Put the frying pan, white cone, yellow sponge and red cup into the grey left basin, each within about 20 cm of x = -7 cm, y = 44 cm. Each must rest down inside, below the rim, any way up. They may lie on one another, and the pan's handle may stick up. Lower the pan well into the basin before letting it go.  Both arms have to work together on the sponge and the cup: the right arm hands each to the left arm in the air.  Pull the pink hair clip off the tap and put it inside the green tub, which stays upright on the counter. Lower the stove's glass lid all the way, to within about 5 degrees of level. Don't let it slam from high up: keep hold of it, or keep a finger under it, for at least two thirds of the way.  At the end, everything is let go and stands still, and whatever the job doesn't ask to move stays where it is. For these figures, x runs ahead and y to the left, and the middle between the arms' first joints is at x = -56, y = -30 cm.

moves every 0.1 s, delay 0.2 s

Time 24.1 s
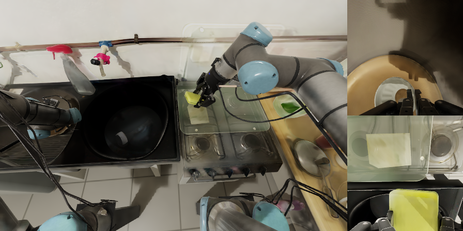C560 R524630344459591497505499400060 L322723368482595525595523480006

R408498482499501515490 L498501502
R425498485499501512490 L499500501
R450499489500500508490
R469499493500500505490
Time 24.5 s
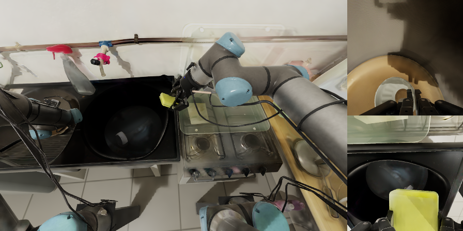C560 R498629340446584497505500400060 L322725369482595526595523480006

R484500496
R492500498
R496500499
R498500499
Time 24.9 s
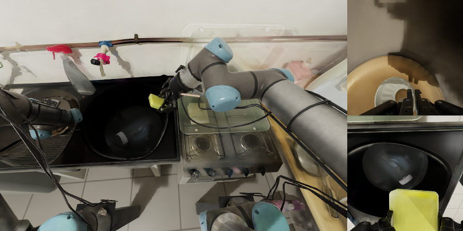C560 R488629338442581497504500400060 L322725369482595526595524480006

hold
hold
hold
hold
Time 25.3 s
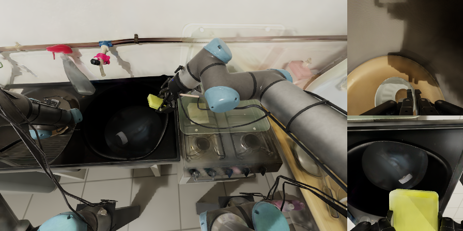C560 R488629338441581497504500400060 L322725369482595526595524480006

hold
L500501500500500500521
L500501500500500500521
L500501500500500500521
L500501500500500500521
L500501500500500500508
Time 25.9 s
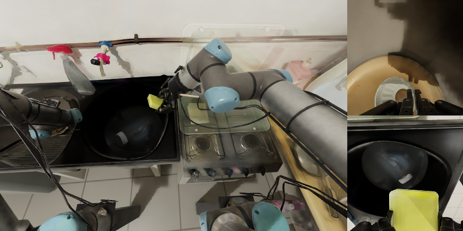C560 R487629338441581497504500400060 L322725369482595526595524480012

hold
L502489497
L505476493
L509452485501502499500
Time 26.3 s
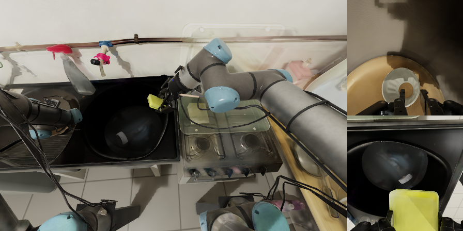C560 R488629338441581497504500400060 L322724369482595526595524480027

L512431478501503498500
L513417468503509494500
L513408458505514490500
L512404450506519486500
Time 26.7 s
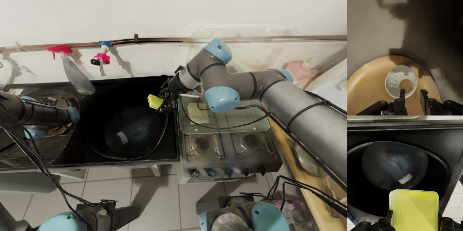C560 R488629338441581497504500400060 L324715366483595526595523479027

L512402445507523484500
L515402444508525483500
L518403444508526482500
L527407448508526483500
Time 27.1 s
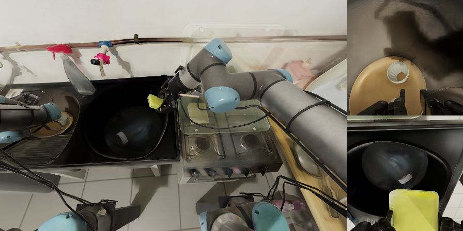C560 R488629338441581497504500400060 L326693355497595532593514466027

L534411452508526484500
L545415459507526486500
L554420464507525488500
L566427470506525490500
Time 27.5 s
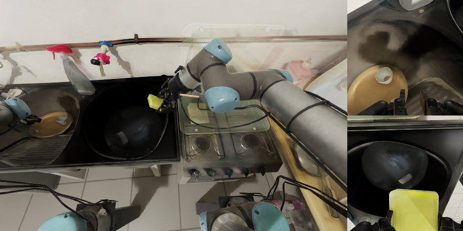C560 R488629338441581497504500400060 L332671343518592535585504447027

L576433475505524492500
L587439480504524493500
L596444484503524494500
L601447486503524495500
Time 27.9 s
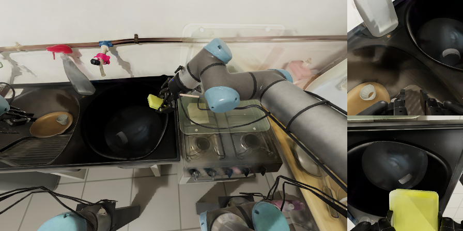C560 R488629338441581497504500400060 L346653335533588535572500431027

L603449487503524496500
L605451489502523496500
L606453490502522496500
L607455492501520496500
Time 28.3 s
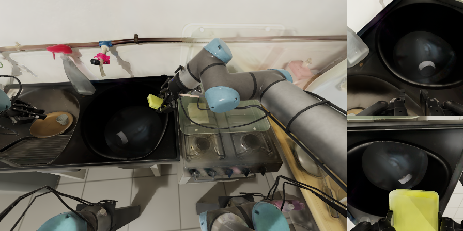C560 R488629338441581498504500400060 L370640332543585529557499418027

L607457494500518496500
L608460497499515496540
L609463499498513496540
L610467502497511496540
